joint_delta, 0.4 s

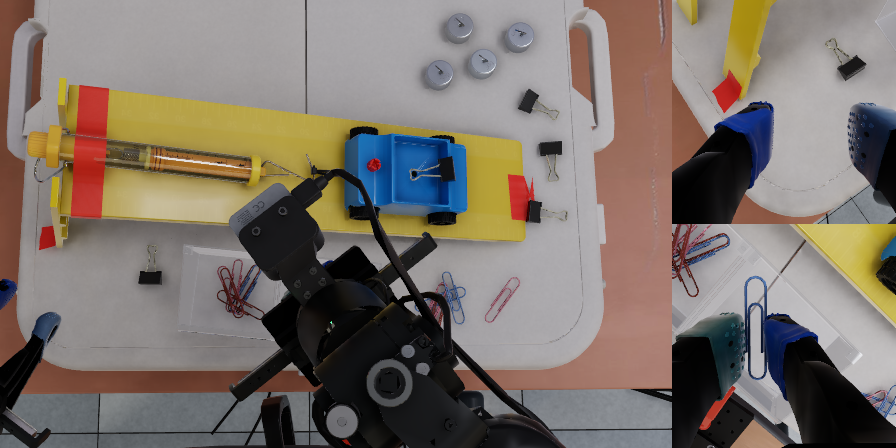R joints 13 18 -47 95 19 -7 -56, 240 -4 93, 30 25 -92, 62 -78 -1, 9. L joints 19 -46 10 89 -27 -24 -1, 222 217 94, 61 -41 -68, -56 -83 0, 37. Camera 204 -35 638, 16 3 -99, 1 -100 -2

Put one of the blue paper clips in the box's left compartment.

R531393464423450474480497 L500500500500500500500501
